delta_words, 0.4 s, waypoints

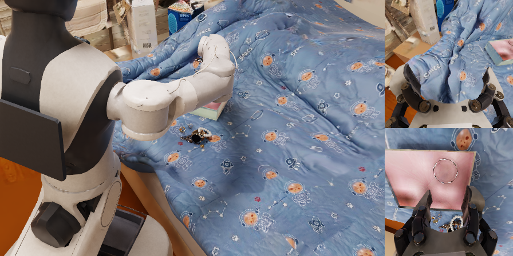R 84 948 1273, 4 97 26, 93 5 -36, 61. L -379 826 1298, 52 25 82, 85 -3 -53, 126. Camera 1041, 0 67 74, 100 0 0

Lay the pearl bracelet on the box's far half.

R left 30 down 5 near 151 tipnear 13 cw 1 tipleft 19 open 1
